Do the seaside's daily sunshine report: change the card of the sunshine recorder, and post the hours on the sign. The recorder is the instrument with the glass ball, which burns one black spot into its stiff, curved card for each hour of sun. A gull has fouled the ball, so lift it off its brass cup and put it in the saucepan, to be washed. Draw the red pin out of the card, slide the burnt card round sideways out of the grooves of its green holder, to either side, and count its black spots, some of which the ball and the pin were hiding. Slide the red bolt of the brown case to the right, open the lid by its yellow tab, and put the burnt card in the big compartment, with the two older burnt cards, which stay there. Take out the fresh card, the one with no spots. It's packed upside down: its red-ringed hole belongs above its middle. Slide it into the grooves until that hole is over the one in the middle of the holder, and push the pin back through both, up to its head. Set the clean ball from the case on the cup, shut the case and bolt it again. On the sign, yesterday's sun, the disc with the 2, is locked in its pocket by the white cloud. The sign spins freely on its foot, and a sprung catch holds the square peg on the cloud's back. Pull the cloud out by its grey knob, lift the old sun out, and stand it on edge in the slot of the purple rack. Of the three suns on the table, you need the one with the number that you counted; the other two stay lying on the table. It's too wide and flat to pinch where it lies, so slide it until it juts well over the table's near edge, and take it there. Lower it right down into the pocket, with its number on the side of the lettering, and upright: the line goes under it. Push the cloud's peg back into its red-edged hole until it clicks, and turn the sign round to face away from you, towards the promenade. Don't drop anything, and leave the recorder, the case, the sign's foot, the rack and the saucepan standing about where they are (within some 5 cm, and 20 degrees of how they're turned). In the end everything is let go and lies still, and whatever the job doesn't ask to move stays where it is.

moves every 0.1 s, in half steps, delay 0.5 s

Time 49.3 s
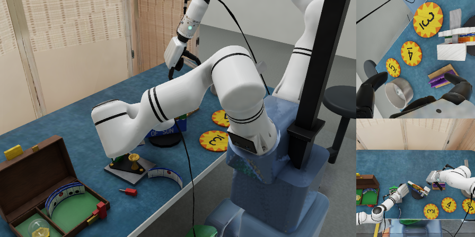C533 R508629529554584502417554487096e566523517 L463667478467594490514516598002e467588385

L514494492508524494500
L509496495505514496500
hold
hold
hold
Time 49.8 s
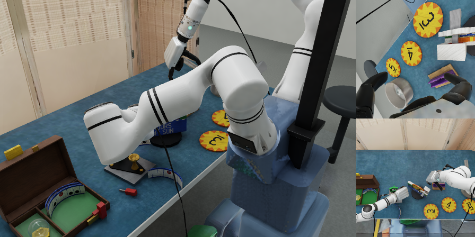C533 R508629529554584502417554487096e566523517 L469665477472596505541507591002e466584376

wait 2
L500500500500500500524
L501500502500500500524
L495500504497490502516
L488500504495482504505
L485500507492476506500
L482504507489470506500
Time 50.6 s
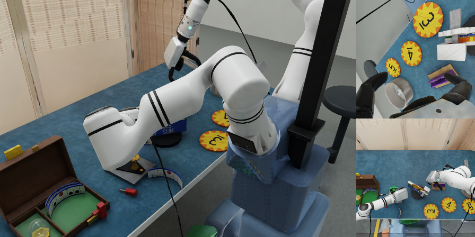C533 R508629529554584502417554487096e566523517 L470665476474596510548504588004e467584373

L483504508489468506500
L484504505491468507500
L483506504489466509500
L483510504488462507500
L480512503488460507500
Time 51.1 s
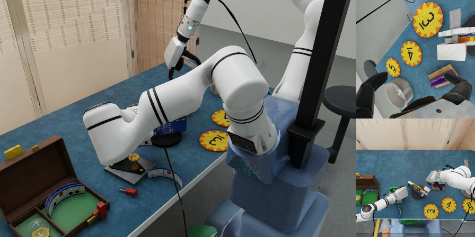C533 R508629529554584502417554487096e566523517 L467665477470596502534509593018e466584377

L476512502487456510500e518518590
L480510498489464509500e520512579
L487506500491474507500
L494504499496486501500
L500500503
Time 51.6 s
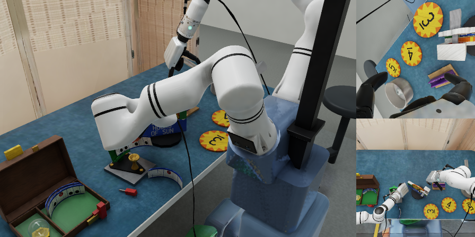C533 R508629529554584502417554487097e566523517 L461667477467593482502520598018e466587391

L501500502500500500479
L500500500500500500479
L500500500500500500495
hold
hold
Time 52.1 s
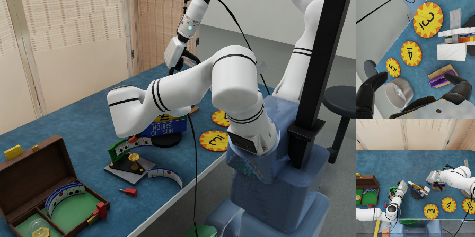C533 R508629529554584502417554487097e566523517 L457669477469589468478526594018e470590406

hold
L507498502503510500500
L512498506506518498500
L517496505508526494500
L519496505508528494500
L521494504509528495500
L517494499509528495500
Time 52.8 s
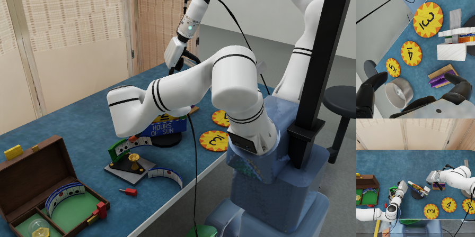C533 R508629529554584502417554487097e566523517 L457669477468589468479526594002e470590404

L517494499508528494500
L516494498508528494500
L516496495509528495500
L515496493509528495500
L512496493506526495500e499488457
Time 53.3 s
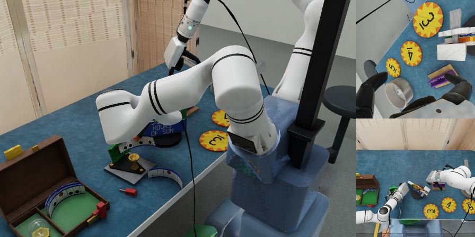C533 R508629529554584502417554487097e566523517 L461668478467593482501520598002e466587394

L512494493506526495500e503490459
L514494492509528495500
L513494490509526495500
L510496490506524495500
L509494493506522495500
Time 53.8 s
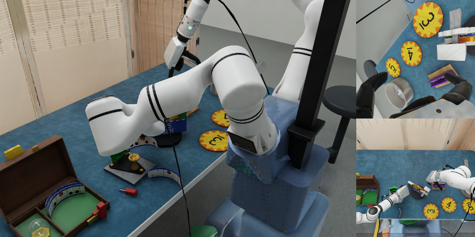C533 R508629529554584502417554487097e566523517 L467666478469595497527511596002e465584382

L502498496503512498500
hold
hold
hold
hold
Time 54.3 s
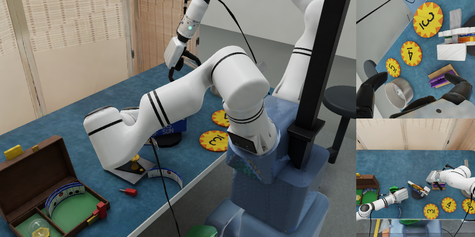C533 R508629529554584502417554487097e566523517 L471664477474596511549503587002e467584373

hold
L500484500
L500466500
L492454483496486495500
L482452468494474489500
L462466433486456486500
L448482403479442481500
L429502382476438489500
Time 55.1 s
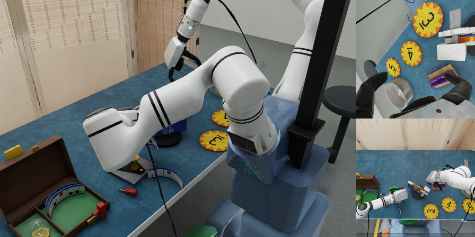C533 R508629529554584502417554487097e566523517 L471662476476596512552502585002e467582371

L423512377473438498500
L418520378473438508500
L416522385477442516500e496482511
L415526391482442525500e492520519
L408526394480444536500
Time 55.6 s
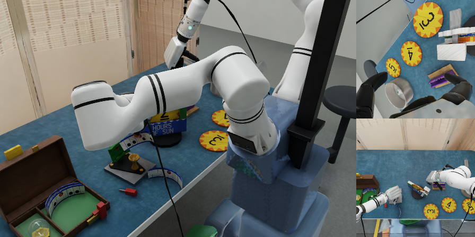C533 R508629529554584502417554487097e566523517 L464654462488599496520507598002e465567367

L415526399487440541500
L414526405492438547500
L432536418496444547500
L449544436499452544500
L477552465501472527500
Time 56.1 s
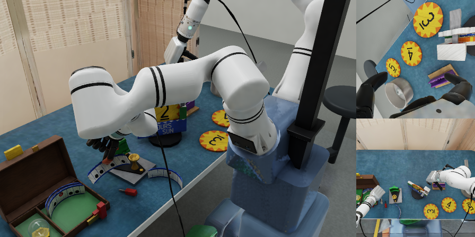C533 R508629529554584502417554487097e566523517 L442659433484594470465523591002e466565367

L495556484499486511500
L502552493
L503546498
L502534499
L502526496
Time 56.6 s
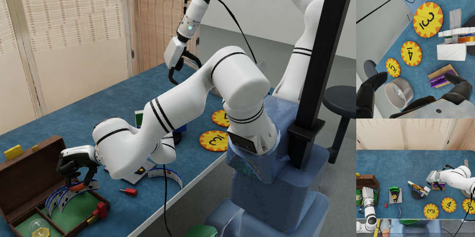C533 R508629529554584502417554487097e566523517 L423667414467583455423504563002e470592375

L502514496
L502506496
L500502497500500500525
L500500497500500500525
L501500494500500500516
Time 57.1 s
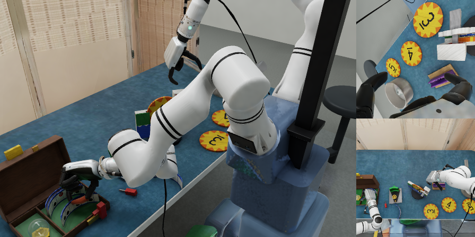C533 R508629529554584502417554487097e566523517 L422677413467582454420501560002e475601379

L501502494500500500505
hold
hold
hold
hold
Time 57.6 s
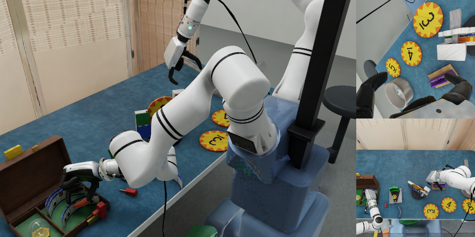C533 R508629529554584502417554487097e566523517 L423678413467582454420501560018e476602379

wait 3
L507484509
L514468517
L518458529503506500500
L522454531502510499500
L545460541500528500500
L567468552502544499500
L596486556499554496500
L609494556498558497500
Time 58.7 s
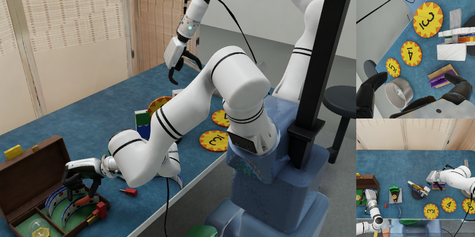C533 R508629529554584502417554487097e566523517 L425675414466582454421502561019e475601379

L620502558500560497500
L620502555500556497500
L624506552500554497500
L626506555503554498500
L626508555502554499500
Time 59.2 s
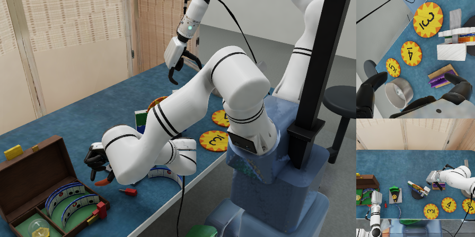C533 R508629529554584502417554487097e566523517 L441667427454583468445502584019e473597377

L625510554502554499500e507518541
L608516549502548499500e507516543
L591520543503542500500
L552524530503528500500
L521526519500518500500
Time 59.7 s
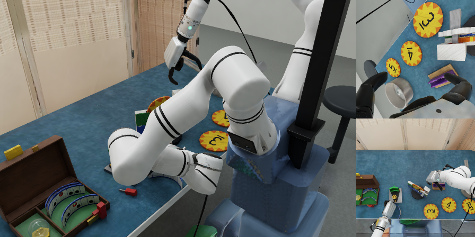C533 R508629529554584502417554487097e566523517 L471668441445584494491502600019e474600378

L500514510500508503500
L501502504
hold
hold
hold
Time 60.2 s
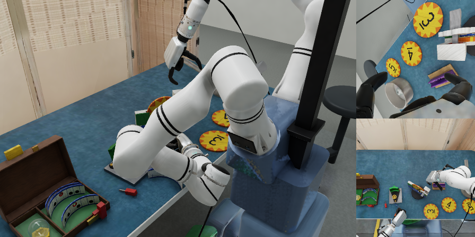C533 R508629529554584502417554487097e566523517 L493673451448584514525500597020e475603386

hold
L492512503
L484526505
L478532507
L479530509
L487518506
L495506504
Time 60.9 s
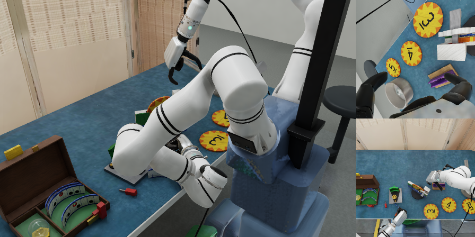C533 R508629529554584502417554487097e566523517 L492675452447584515527500596020e475603387

L500500503500500500478
L501498502500500500478
L501500502500500500495
hold
hold
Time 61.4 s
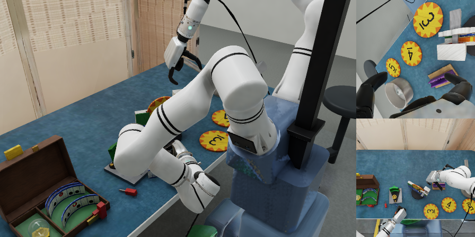C533 R508629529554584502417554487097e566523517 L489681453447583515527501596020e476603388

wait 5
L500482500
L500464500
L494454512502508493500
L492454522506514488500
L481456546506526482500
L477462567504536476500
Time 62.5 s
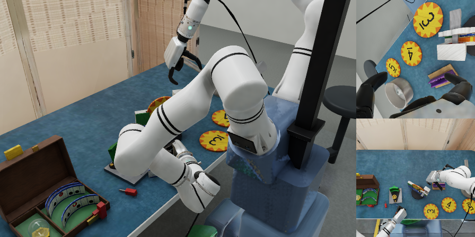C533 R508629529554584502417554487097e566523517 L489680453447583515528501596002e475602388

L453462573495536481500
L441464567486530486500
L430468556478520492500
L427474546473512496500
L440486530480504501500
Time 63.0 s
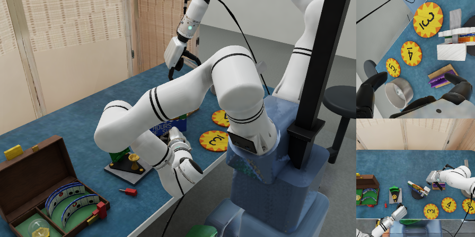C533 R508629529554584502417554487097e566523517 L489671460463590524539492592002e467588393

L453496522489498506500
L475506510491488505500
L481506508494480505500
L497504502496486501500
L503502500
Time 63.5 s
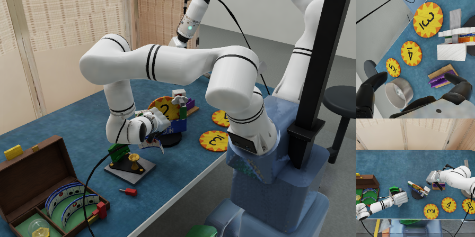C533 R508629529554584502417554487097e566523517 L475664474481597514553498585002e464561408

hold
hold
hold
hold
hold
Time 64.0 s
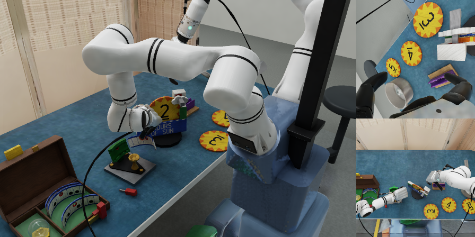C533 R508629529554584502417554487097e566523517 L469665477476597506545505589002e465557411

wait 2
L499502498500496500500
L496502498498492501500
L497504500498490501500
L496504501497490502500
L495504504496488501500
L494502505496486501500
L491504505495480504500
L487506503494474505500
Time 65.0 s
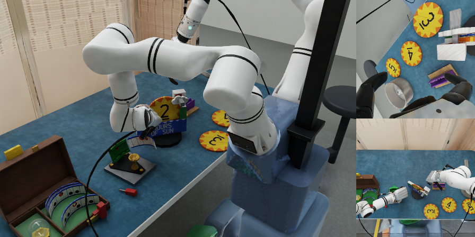C533 R508629529554584502417554487097e566523517 L469665476476597505542506591002e466557412

L487506503492472503500
L485506504491472505500
L484506502492474506500
L483506501492474506500
L484506500492472506500
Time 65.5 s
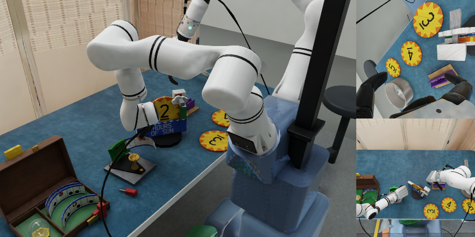C533 R508629529554584502417554487097e566523517 L466666477473596497528511595002e468557416

L482506497491472505500
L481506495491472505500
L481506495492472506500
L483506495492476506500
L485504494492478506500
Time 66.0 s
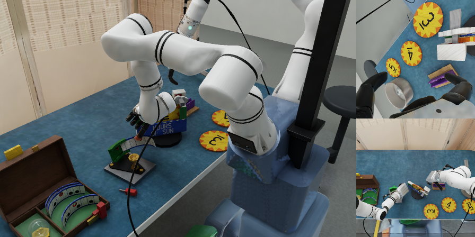C533 R508629529554584502417554487097e566523517 L462667477471594483504519598002e474556427

L492502496495488504500
hold
L498500497
L498500497
L498502497
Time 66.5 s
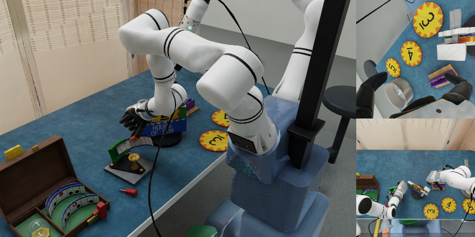C533 R508629529554584502417554487097e566523517 L458668477472591470481525595002e482556435

hold
hold
hold
hold
L502500499500500500524
L503500500502500499524
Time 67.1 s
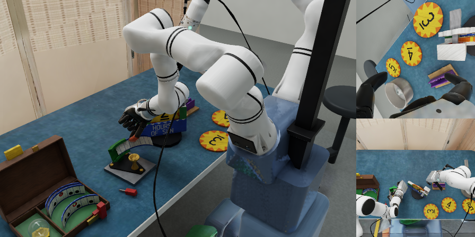C533 R508629529554584502417554487097e566523517 L457669477472591468477526594002e484556437

L508498501505512496515
L514494502505522493505
L516492500507528492500
L520490502509532493500
L522492498509534493500
L520494497509534493500
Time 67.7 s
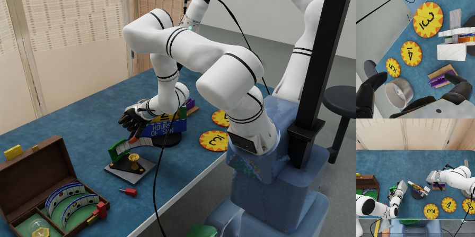C533 R508629529554584502417554487098e566523517 L457669477472591469479525594017e483556436

L515496496509530493500
L512498496508524494500
L503498498504512499500
hold
L501498502500500500479
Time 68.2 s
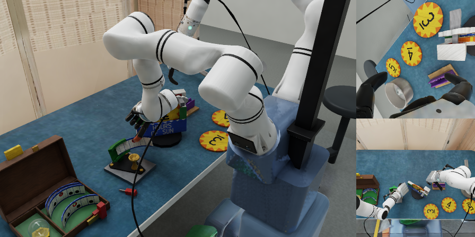C533 R508629529554584502417554487098e566523517 L463667478472595484507518598018e474556426

L502500503500500500479
L502500503500502500495
hold
hold
hold
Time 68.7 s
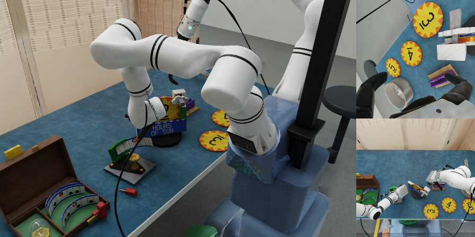C533 R508629529554584502417554487098e566523517 L465666477473596492520514597014e468557418

L493500501498492501500
L488502502495482504500
L490504503494478505500
L488504502494476505500
L488504502492476503500
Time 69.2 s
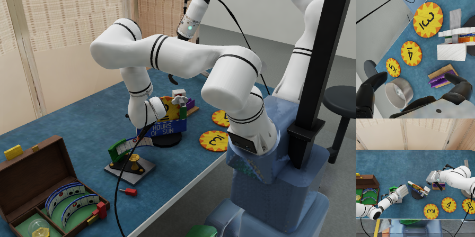C533 R508629529554584502417554487098e566523517 L465667477473596492521514597002e469557418

L487506500492474503500
L487506500492474506500
L487504500492476506500
L489504499492478503500
L490504497494480502500
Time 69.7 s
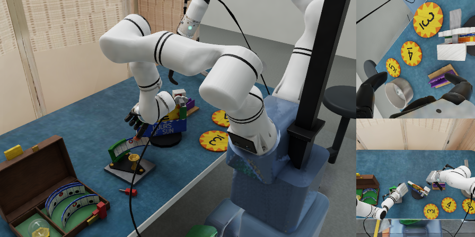C533 R508629529554584502417554487098e566523517 L461667477471594482503519598002e473556425

L497502500497490502500
hold
hold
hold
hold
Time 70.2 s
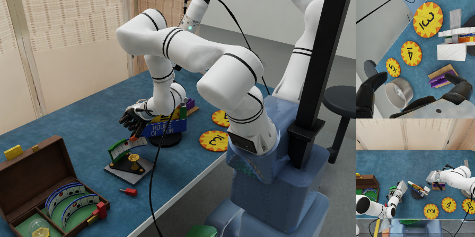C533 R508629529554584502417554487098e566523517 L457668476473591470481525595002e481556434

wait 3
L500500497500500500524
L500500497502500499524
L507498499503508498515
L508496501505518496505
L514494502508526494500
L516494500508530494500
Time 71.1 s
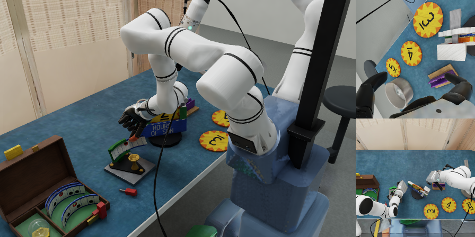C533 R508629529554584502417554487098e566523517 L457668476473591468478526594004e482556436

L517496499509530495500
L517498496509530493500
L513498494508524494500
L508498494505520496500
L505500496503512498500
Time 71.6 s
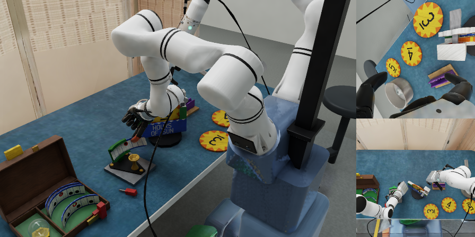C533 R508629529554584502417554487098e566523517 L460667477472593477493522597018e477556430

L499500496
L497500500500498500479
L499500498500498500479
L501498502502500499495
hold
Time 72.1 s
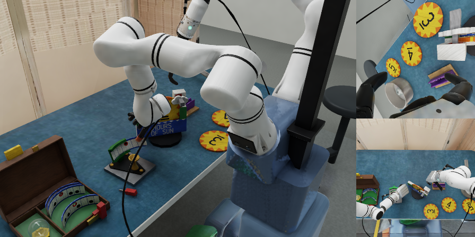C533 R508629529554584502417554487098e566523517 L465667477472595489516516597018e470557420

hold
hold
L494502499497490502500
L487504500494480505500
L486504501491474505500
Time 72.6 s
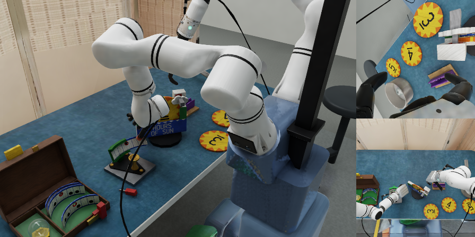C533 R508629529554584502417554487098e566523517 L464667477472596490516515597002e469557419

L484506500491472505500
L483506498492472506500
L480506498492470506500
L482504497492472506500
L485504497494476505500
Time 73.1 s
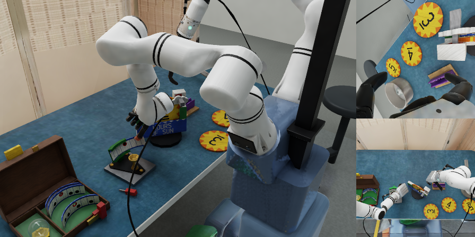C533 R508629529554584502417554487098e566523517 L462667477471595484507518598002e472557423

L493502498497488502500
hold
hold
hold
hold
